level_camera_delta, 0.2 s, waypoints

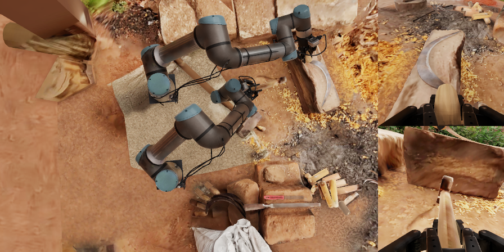R 414 2004 212, 87 45 21, 34 -22 -92, 33. L 643 1842 354, 33 72 -61, -85 -5 -53, 38. Camera 2050, 0 100 -1, 100 0 0

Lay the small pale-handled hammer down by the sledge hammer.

R500509500500501500467 L500500500500500500462
